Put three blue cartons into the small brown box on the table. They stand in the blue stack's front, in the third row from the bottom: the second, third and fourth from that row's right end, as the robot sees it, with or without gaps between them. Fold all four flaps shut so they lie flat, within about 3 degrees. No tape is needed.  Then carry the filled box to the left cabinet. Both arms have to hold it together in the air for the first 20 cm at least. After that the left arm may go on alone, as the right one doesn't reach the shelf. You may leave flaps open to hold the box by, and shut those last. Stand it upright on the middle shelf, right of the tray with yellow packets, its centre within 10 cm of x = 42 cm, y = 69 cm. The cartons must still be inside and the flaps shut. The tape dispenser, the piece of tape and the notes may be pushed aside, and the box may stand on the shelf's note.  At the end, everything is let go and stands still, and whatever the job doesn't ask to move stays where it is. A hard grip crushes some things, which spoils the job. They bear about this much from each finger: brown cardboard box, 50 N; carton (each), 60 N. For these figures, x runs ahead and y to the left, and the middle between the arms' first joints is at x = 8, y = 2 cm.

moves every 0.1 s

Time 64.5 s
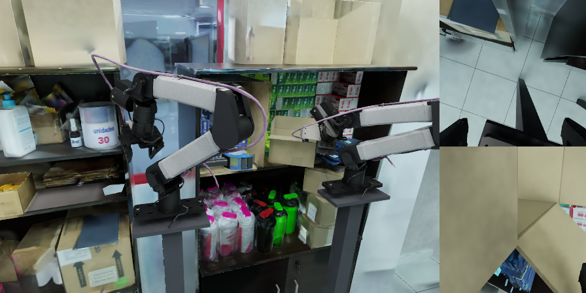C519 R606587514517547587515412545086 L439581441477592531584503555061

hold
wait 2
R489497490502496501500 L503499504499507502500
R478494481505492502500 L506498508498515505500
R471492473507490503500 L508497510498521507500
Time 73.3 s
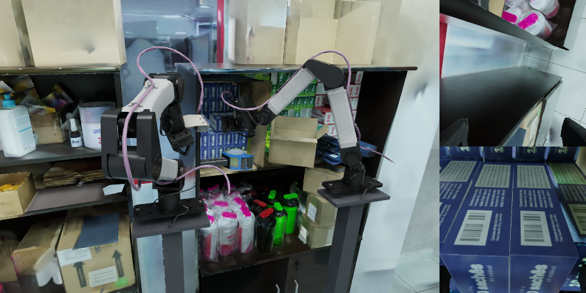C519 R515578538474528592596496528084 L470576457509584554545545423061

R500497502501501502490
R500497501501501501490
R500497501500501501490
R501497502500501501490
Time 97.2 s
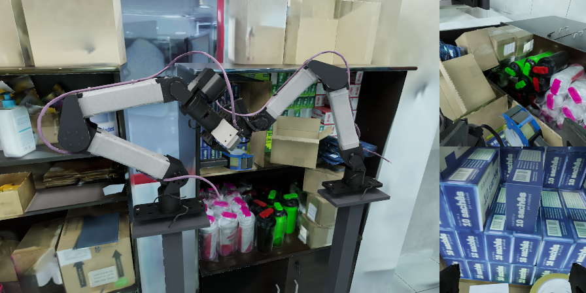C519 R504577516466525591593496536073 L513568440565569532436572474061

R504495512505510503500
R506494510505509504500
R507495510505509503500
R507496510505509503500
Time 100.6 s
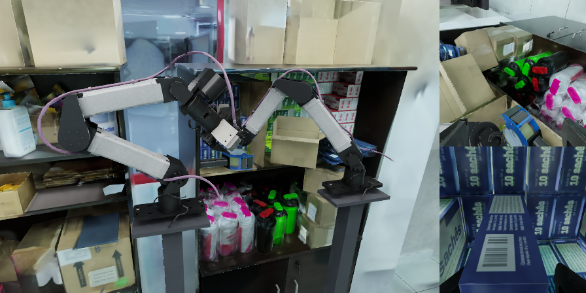C519 R499577542482501598598498518052 L513568440565569532436572473061

R496502499500497499500
R496501499500497499500
R497501499
R499501500
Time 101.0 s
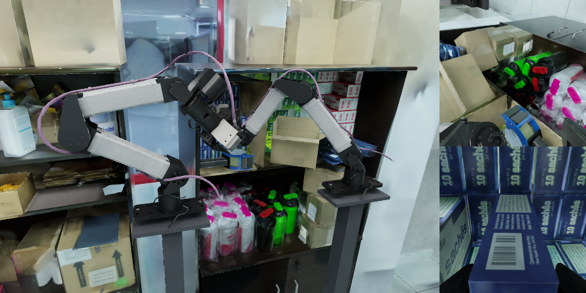C519 R498577541479501598598498521052 L513568440565569532436572473061

hold
hold
hold
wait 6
R501502500500500500495
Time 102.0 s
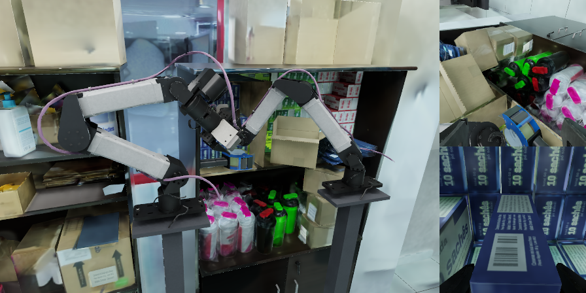C519 R498577542479501598598497521051 L513568440565569532436572473061

R501501500500500500495
R501501499500500500493
R500501499500500500493
R500500500500500500493
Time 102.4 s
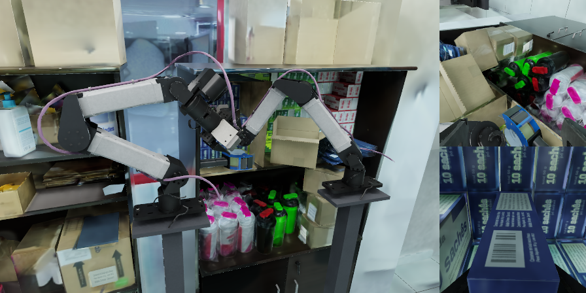C519 R498578542479501598598497521042 L513568440565569532436572473061

R500499500500500500493
R499499500500500500493
R499499500500500500493
R499500500500500500493
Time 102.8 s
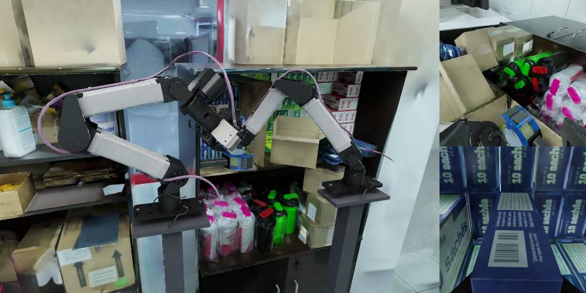C519 R498578542478501598598497522035 L513568440565569532436572473061

R499499500500500500494
R499499500500500500495
R499499500500500500506
R499499500
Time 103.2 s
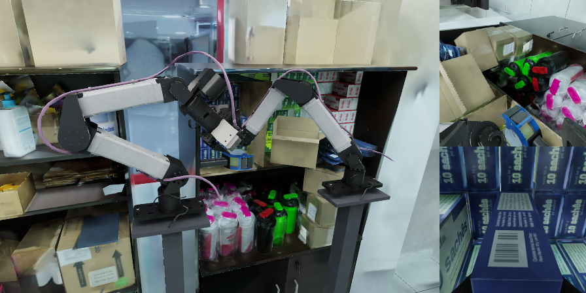C519 R498578542478501598598497522034 L513568440565569532436572473061

R499499500
R499495500501500501500
R499490500
R499490500
R499491500
R503489486
R506488473
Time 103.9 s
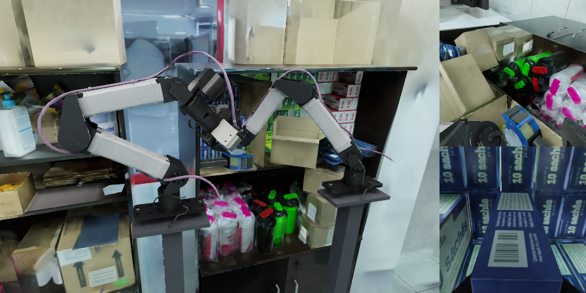C519 R499578541478501598598496522034 L513568440565569532436572473061

R511487462
R513486454500501501500
R519480457497496499500
R528474464494492497500
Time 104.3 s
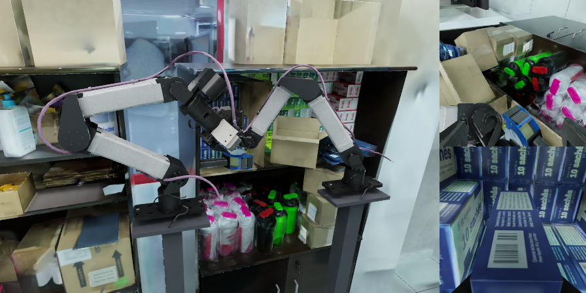C519 R502577528475504597596492525034 L513568440565569532436572473061

R532470474493490497500
R531468476492488500500
R528473474491487500500
R530481472489486498500
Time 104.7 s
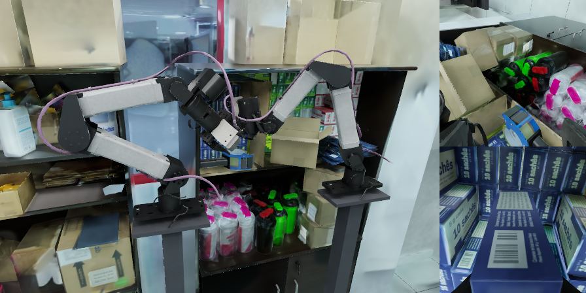C519 R513568521465512593593491536034 L513568440565569532436572473061

R531485471489485497500
R532486468488484497500
R533489467488484497500
R522494475491488498500
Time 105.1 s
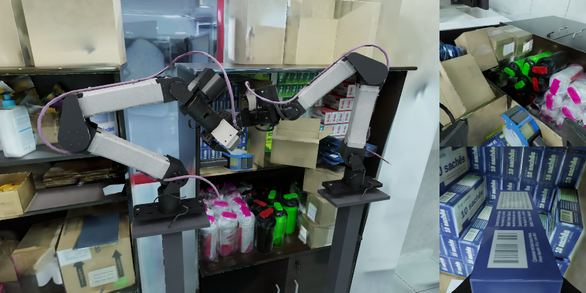C519 R523562513453522586587493549034 L513568440565569532436572473061

R523498476491488497500
R527501475491487495500
R535499471490485495500
R527494477492489498500
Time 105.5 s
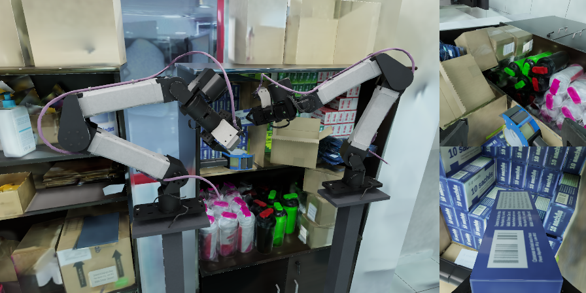C519 R532561506444530577580493560034 L513568440565569532436572473061

R527495478492489499500
R530503477491488496500
R538504474490486495500
R530500479492489497500
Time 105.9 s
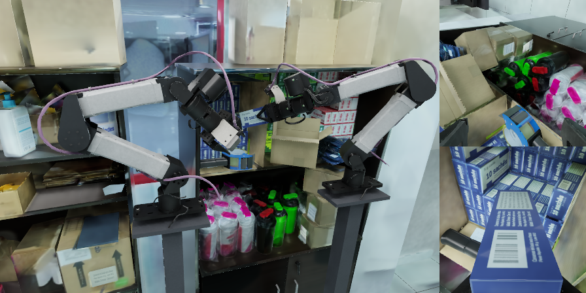C519 R540558499436536567571496570034 L513568440565569532436572473061

R531501480493488497500
R533508480493487495500
R540507477492485495500
R531503481495487497500
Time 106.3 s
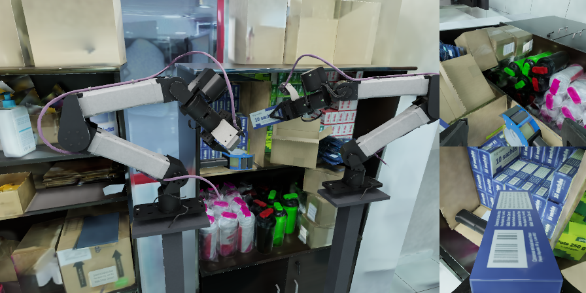C519 R551557494430541558564500577034 L513568440565569532436572473061

R530506479496485495500
R531510477498483494500
R535510477499483493500
R539507484503486494500
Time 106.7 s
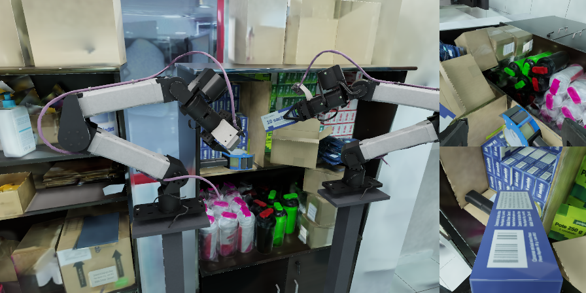C519 R562558490426545550555500583034 L513568440565569532436572473061

R540509491506489493500
R526509493505491493500
R518507501508493493500
R511505510511494493500
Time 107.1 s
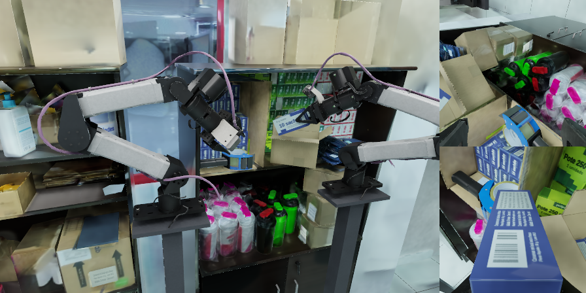C519 R573561492430549552555491583034 L513568440565569532436572473061

R512502518513499495500
R509502526514498496500
R503501529514495497500
R502497538516495498500
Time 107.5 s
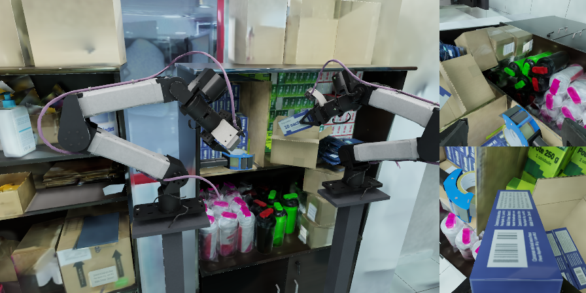C519 R580565502437550560560482578034 L513568440565569532436572473061

R498493528515494499500
R496491527517490501500
R499490531519488502500
R503493537518488503500
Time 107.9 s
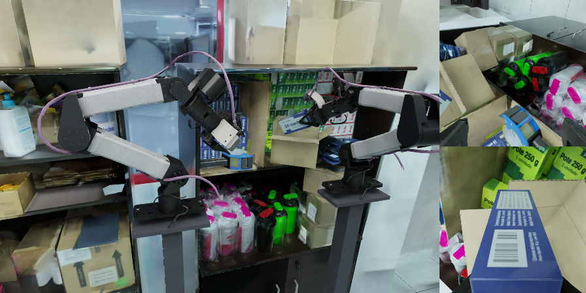C519 R583567513437547562558474578034 L513568440565569532436572473061

R500493529516488502500
R497489521518486503500
R498487516519487503500
R501488515518489503500
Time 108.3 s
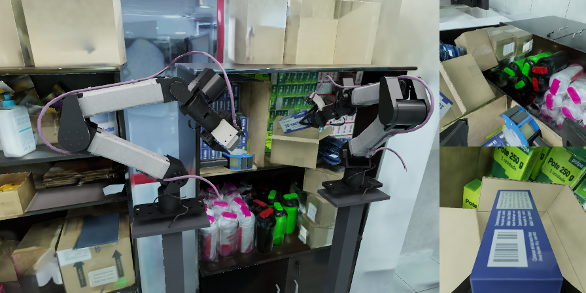C519 R585569522433541562553468579034 L513568440565569532436572473061

R501490513516490502500
R499492509513491502500
R498492506512492502500
R498491504511493502500
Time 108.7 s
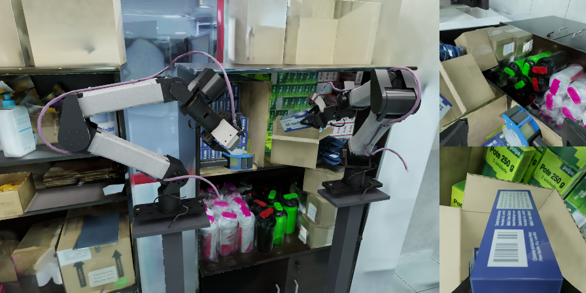C519 R587570526430537561549463579034 L513568440565569532436572473061

R499492504510493502500
R500494504508494502500
R500495504508494502500
R498494501507494501500
